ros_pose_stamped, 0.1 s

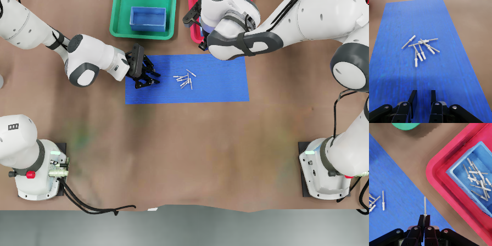R 415 -107 102, 4 -1 -100, 79 -61 4, 5. L 313 104 17, -7 -69 -72, -99 11 0, 24. Camera -158 -23 1257, 23 1 -97, 0 -100 -1
right_pose: {position: {x: 0.4155, y: -0.1074, z: 0.1020}, orientation: {x: 0.898, y: 0.440, z: 0.016, w: 0.013}}
right_gripper: {position: 0.0047}
left_pose: {position: {x: 0.3134, y: 0.1039, z: 0.0172}, orientation: {x: 0.620, y: -0.689, z: 0.252, w: 0.279}}
left_gripper: {position: 0.0240}

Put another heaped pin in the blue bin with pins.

right_pose: {position: {x: 0.4600, y: -0.1150, z: 0.1061}, orientation: {x: 0.888, y: 0.459, z: -0.002, w: 0.000}}
right_gripper: {position: 0.0000}
left_pose: {position: {x: 0.3142, y: 0.1045, z: 0.0152}, orientation: {x: 0.622, y: -0.688, z: 0.249, w: 0.279}}
left_gripper: {position: 0.0243}
